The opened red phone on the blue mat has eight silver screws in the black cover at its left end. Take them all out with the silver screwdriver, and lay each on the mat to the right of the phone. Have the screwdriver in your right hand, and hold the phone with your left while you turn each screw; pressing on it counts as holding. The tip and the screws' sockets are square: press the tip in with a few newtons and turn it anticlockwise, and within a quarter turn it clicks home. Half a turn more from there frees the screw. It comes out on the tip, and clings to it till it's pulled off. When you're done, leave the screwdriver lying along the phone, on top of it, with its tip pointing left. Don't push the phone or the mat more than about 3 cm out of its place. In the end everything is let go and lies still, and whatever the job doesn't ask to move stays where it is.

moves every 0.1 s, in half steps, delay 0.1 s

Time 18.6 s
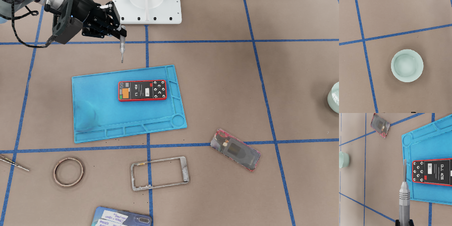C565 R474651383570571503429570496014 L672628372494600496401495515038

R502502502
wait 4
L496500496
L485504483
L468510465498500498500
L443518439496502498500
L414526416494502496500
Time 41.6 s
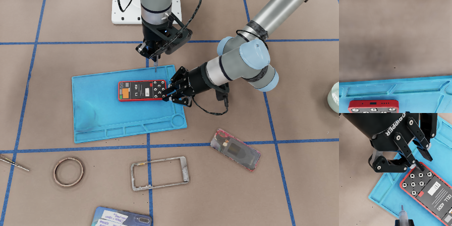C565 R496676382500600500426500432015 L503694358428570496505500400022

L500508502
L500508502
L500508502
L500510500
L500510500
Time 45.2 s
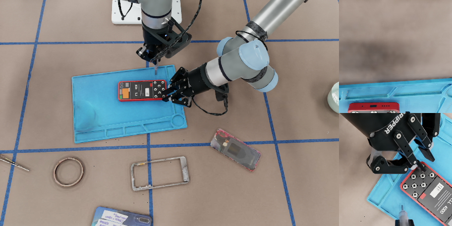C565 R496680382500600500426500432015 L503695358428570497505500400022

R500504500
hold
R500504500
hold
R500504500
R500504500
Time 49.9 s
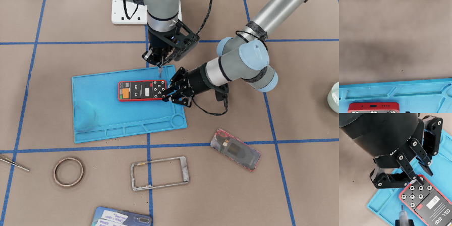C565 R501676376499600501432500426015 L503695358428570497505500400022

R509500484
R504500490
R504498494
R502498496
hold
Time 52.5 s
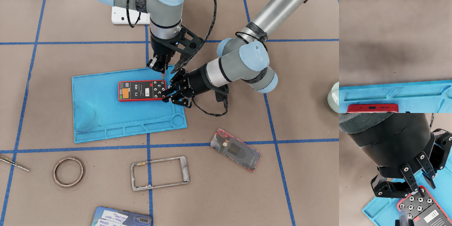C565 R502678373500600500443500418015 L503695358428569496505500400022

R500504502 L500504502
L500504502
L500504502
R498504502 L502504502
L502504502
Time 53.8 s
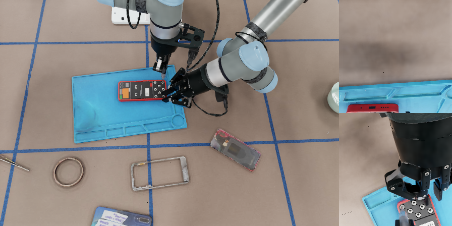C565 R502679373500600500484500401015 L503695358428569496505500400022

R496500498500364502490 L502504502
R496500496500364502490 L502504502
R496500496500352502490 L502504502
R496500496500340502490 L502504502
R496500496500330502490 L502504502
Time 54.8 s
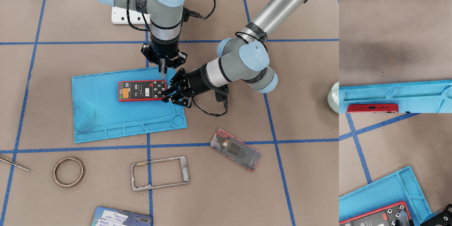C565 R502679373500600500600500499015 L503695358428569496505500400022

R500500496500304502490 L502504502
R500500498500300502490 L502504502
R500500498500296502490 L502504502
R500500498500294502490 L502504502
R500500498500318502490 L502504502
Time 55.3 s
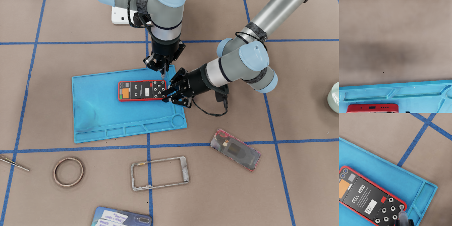C565 R503678373500600500570500571015 L503695358428569496505500400022

R502498498500342502490 L502504502
R502498500500346502490 L502504502
R502498500500352500490 L502504502
R500498500500354500490 L502504502
R500498500500354500490 L502504502
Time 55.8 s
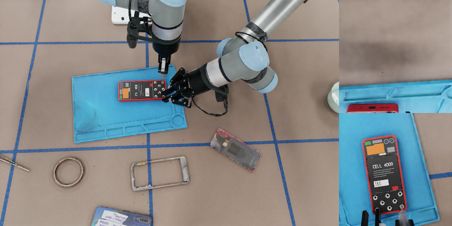C565 R503678373500600500495500600015 L503695358428569496505500400022

R500496502500354500490 L502504502
R500496502500352500490 L502504502
R500496502500352500490 L502504502
R500496502500352500490 L502504502
R500492502500372500490 L502504502
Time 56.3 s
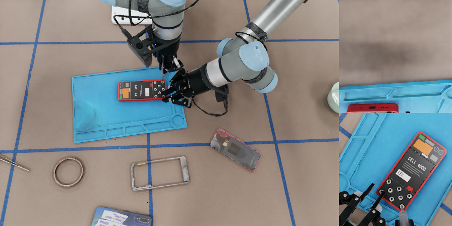C565 R503678373500600500426500568015 L503695358428569496505500400022

R500490500500390500490 L502504502
R500476500500424500490 L502480502
R500462500500454500490 L502458502
R500464500500476500490 L500458502
R500468498500488500490 L500462500
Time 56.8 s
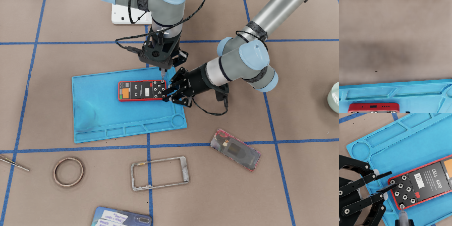C565 R503676374500600501404499528015 L503693358428570497505500400022

R502476496 L500474500
R502484496 L500486500
R502488496 L500492500
R502490496 L500494498
R502492496 L500496498
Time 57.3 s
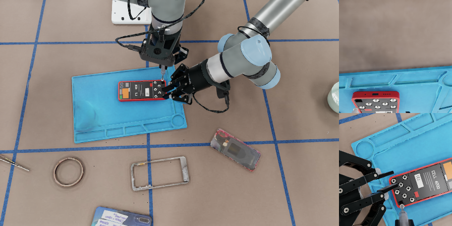C565 R503674373500600501403499526015 L503690358428570497505500400022

R502496498
hold
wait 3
R496502498500504500490
R488504493500510500490
R475506487500522500490
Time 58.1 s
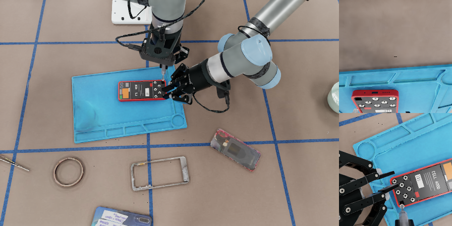C565 R503673373500600500404500528015 L503690358428570497505500400022

R459508478500534500490
R441512469500548500490
R426512461500562500490
R412514454500572500490
R400514450500582500490
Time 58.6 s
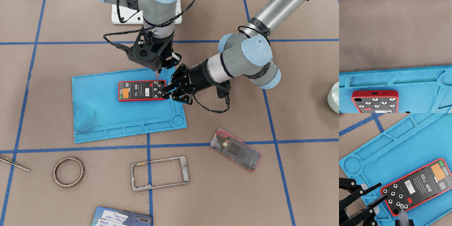C565 R494674368500600500414500552015 L503690358428570497505500400022

R392512447500588500490
R386510447500594502490
R384508449500596502490
R384506451500596500490
R388504455500592500490
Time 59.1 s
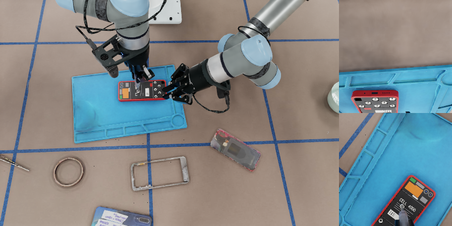C565 R479675361500600500444500583015 L503690358428570497505500400022

R394502459500586500490
R403500466500578500490
R415500470500568500490
R429500477500556500490
R449500484500542500490
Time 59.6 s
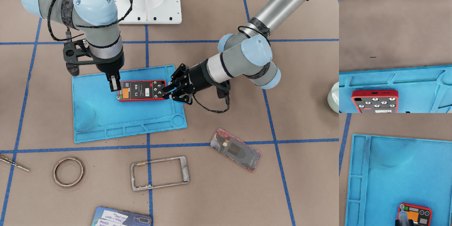C565 R464675355500600500485500599015 L503690358428570497505500400022

R464500490500526500490
R478502495500516500490
R488502497500508500490
R492502498
R496502500
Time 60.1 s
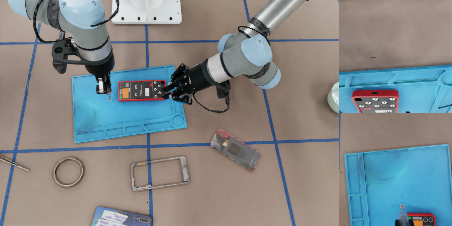C565 R461675354500600500494500600015 L503690358428570497505500400022

hold
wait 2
L478504497
L421514486
L347524479
L281528476
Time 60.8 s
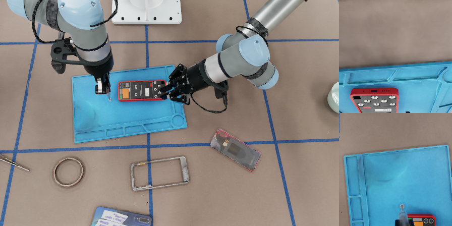C565 R461676354500600500495500600015 L497691357428570497505500400022

L253524479
L278514486
L340508493
L400502498
L448502500
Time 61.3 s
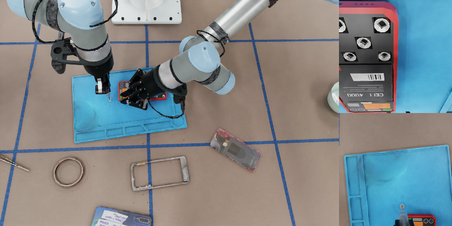C565 R461676354500600500494500600015 L467693355428570497505500400022

L474502501
L488502499
L494502500
hold
hold
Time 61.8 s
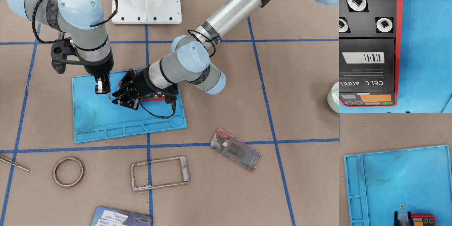C565 R461675354500600500494500600015 L463694355428570497505500400022

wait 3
L496498500
L490498500
L484498499
L478500499
L474500499
L474500499
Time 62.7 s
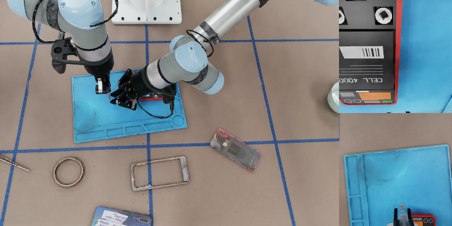C565 R461675354500600500494500600015 L461694354428570497505500400022

L478500499500500500478
L486498499500500500478
L490498500500500500478
L496498500
L498500500500500500487
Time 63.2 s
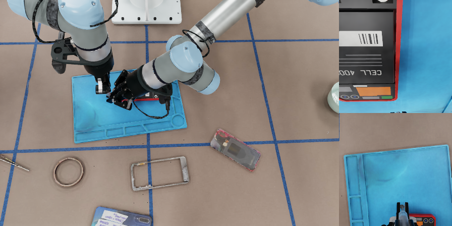C565 R461675354500600500494500600015 L459694354428570496505500400008

L498500500500500500492
R498488500 L498504500500500500492
R498476500 L498506500500500500492
R500464500 L500508500
R500456498 L500510500
R500454498 L500510500
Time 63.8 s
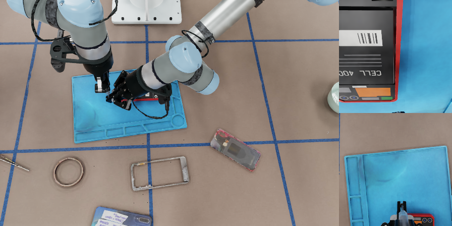C565 R461673354500600500494500600015 L459694354429570497505500400008

R500464498 L500508500
R500474498 L500512500
R502484498 L502516500
R502490498500546500490 L502514500
R502494498500592500490 L502510500
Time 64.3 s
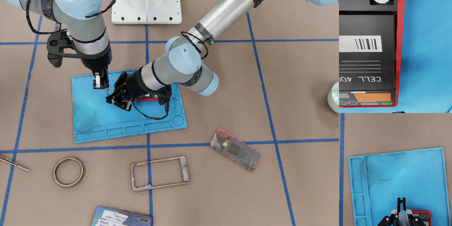C565 R461669354500600500496500600015 L459696354429570497505500400008

R500498498500636500490 L500506500500500502514
R500500498500664500490 L500502500500500502507
R500502500500680500490 L500500500500500502507
R500502500500688500490 L500500500500500500507
R500502500500668500490 L504494500
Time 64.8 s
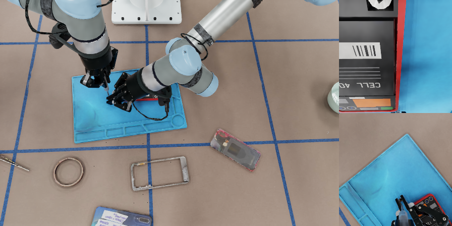C565 R461668354500600500564500577015 L459697354428569497505500400018

R500502500500646500490 L508488500
R500502500500622500490 L510484500
R500502500500600500490 L514484499
R500502500500582500490 L514484499
R500504500500562500490 L514486497
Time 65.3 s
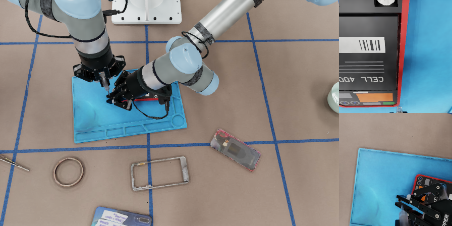C565 R461668354500600500598500519015 L459695355428569497505500400015

R500504500500552500490 L514486497500498500507
R500504500500544500490 L512488497500498500507
R500504500500538500490 L512488497500498500507
R500504500500534500490 L512488497500500500507
R500504500500530500490 L512490497
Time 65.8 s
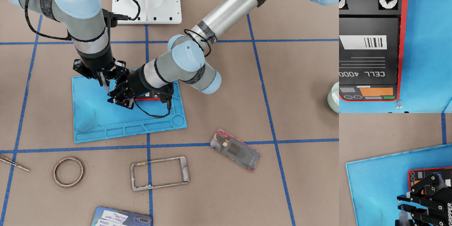C565 R461668354500600500600500494015 L460693355428569496505501400022

R500504500500528500490 L510490496
R500504500500526500490 L510492496
R500504500500524500490 L510492496
R500504500500522500490 L510492496
R500504500500520500490 L510492496
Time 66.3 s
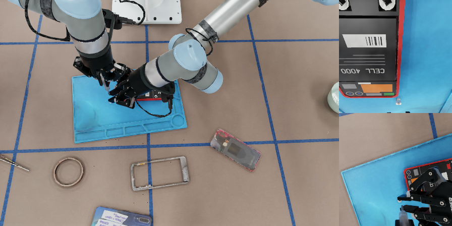C565 R461668354500600500598500480015 L461691355428569497505501400022

R500504500500520500490 L508492496
R500504500500520500490 L508494498
R500504500500520500490 L508494498
R500504500500520500490 L508494498
R500504500500520500490 L510494496
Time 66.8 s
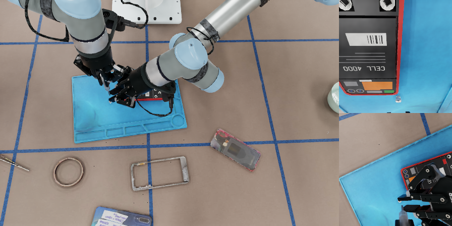C565 R461668354500600500595500470015 L461690355428569497505501400022

R500504500500520500490 L510492496
R500504500500516500490 L508494496
R500504500500558500490 L508496496
R500504500500600500490 L506498496
R500504500500640500490 L506500496
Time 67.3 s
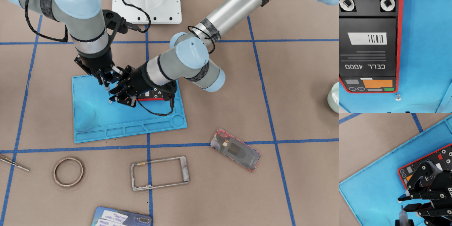C565 R461668354500600500589500454015 L462689355428569497505501400022

R500504500500666500490 L506500496
R500504500500680500490 L506500498
R498504500500688500490 L504500498
R498504500500694500490
R498504500500700500490
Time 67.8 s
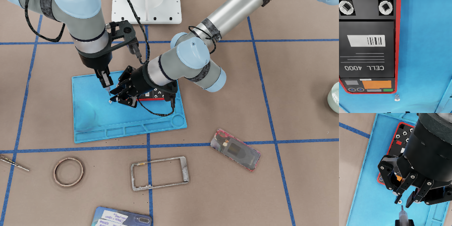C565 R461668354500600500524500403015 L463689355428569497505500400022

R498506500500660500490
R498504500500618500490
R498506500500578500490
R498506500500544500490
R498506500500522500490
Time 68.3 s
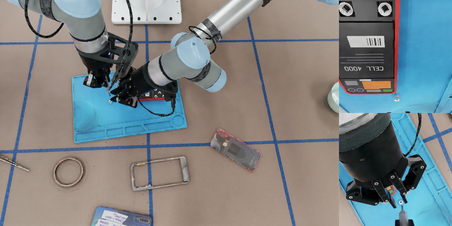C565 R461668354500600500461500408015 L463689354428569497505500400022

R498506500500510500490
R498506500
R498504500
R498504500
R498504500
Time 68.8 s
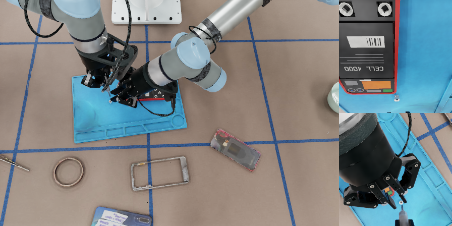C565 R461668354500600500456500410015 L463690354428569497505500400022

hold
hold
hold
hold
L518506511
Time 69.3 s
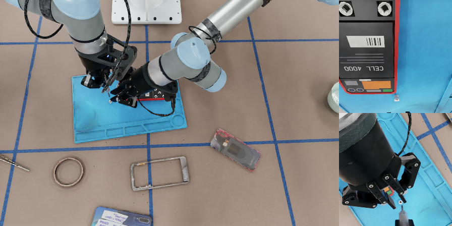C565 R461669354500600500457500410015 L463689354428569497505500400022

L561518535
L623530568
L682534602
L719528626
L680516604
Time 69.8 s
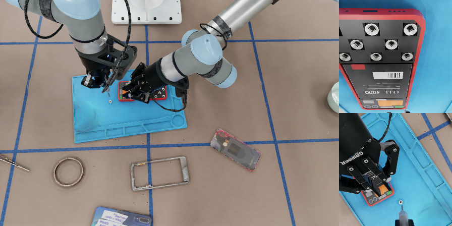C565 R461669354500600500457500410015 L478693363428569497505500400022

L670504602
L633496580
L594494558
L560494537
L533496519
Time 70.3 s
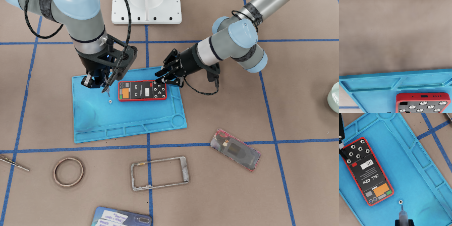C565 R461669354500600500457500410015 L499693376428569497505501400022

L518498511
L510500504
L504500502
hold
hold
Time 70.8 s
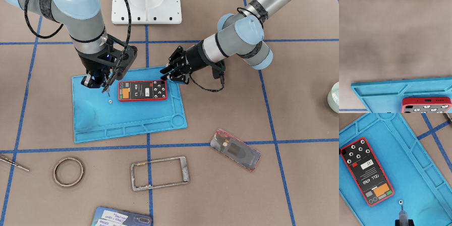C565 R461669354500600500457500410015 L502693377428569497505500400022

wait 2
R510502500500504500490
R534510506500512500490
R571520513500524502490
R611532525500538502490
R649538537500550502490
R674540548500560500490
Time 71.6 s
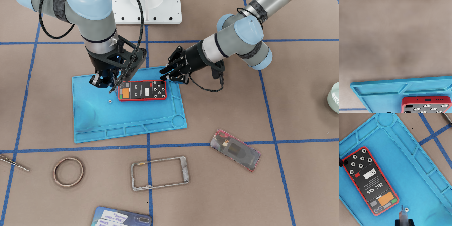C565 R470671356500600500447500415015 L501693377428569497505500400022

R688538558500564500490
R683532564500564500490
R663526561500556500490
R626518552500544500490
R584512536500528500490
